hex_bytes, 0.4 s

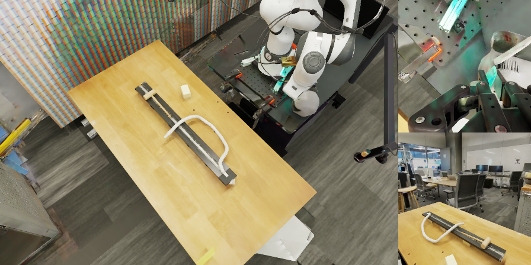R 432 1014 730, 18 92 34, 98 -18 -3, 15. Camera 1218, 0 89 46, 100 0 0

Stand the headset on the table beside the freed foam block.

8998205D0800800800FFE
